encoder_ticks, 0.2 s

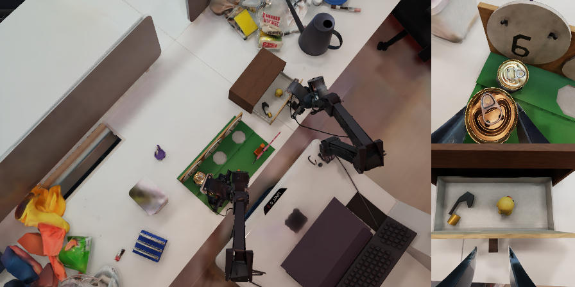R joints -25 61 39 -39 -16 -26, 249 -372 86, 51 4 -86, 8 -100 0, 38. L joints -52 89 50 -34 -42 -64, 276 138 73, 64 23 -74, 33 -94 -1, 53. Camera 152 249 1498, 16 -18 -97, -76 -65 0
1761,2737,2487,1606,1862,1748,38,1462,3057,2620,1662,1573,1318,53

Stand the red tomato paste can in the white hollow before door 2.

1786,2760,2552,1547,1893,1761,40,1437,3103,2698,1612,1557,1314,11
